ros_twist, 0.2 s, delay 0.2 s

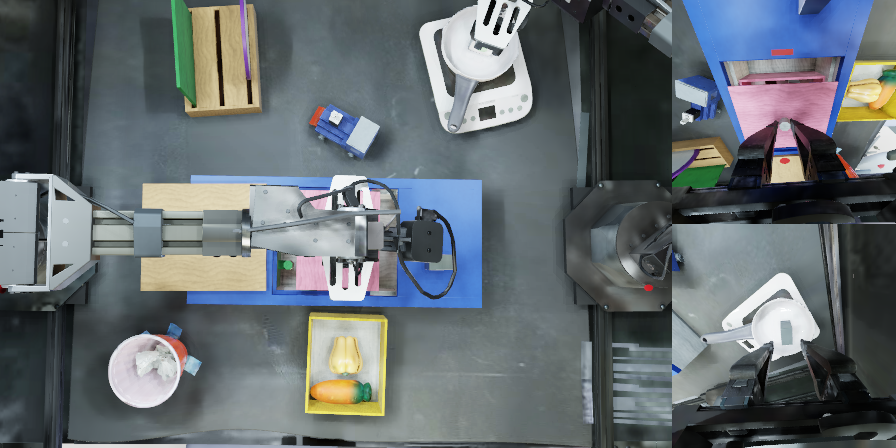R 312 -229 107, 0 0 -100, 94 -35 0, 39. L 5 -11 120, 0 1 -100, -100 2 0, 15. Camera -17 -1 848, 6 -1 -100, 0 -100 1

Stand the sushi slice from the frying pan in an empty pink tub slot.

right_twist: {linear: {x: 0.000, y: 0.000, z: 0.000}, angular: {x: 0.00, y: 0.00, z: 0.00}}
right_gripper: {position: 0.040}
left_twist: {linear: {x: -0.001, y: 0.002, z: 0.008}, angular: {x: 0.00, y: 0.00, z: 0.00}}
left_gripper: {position: 0.000}
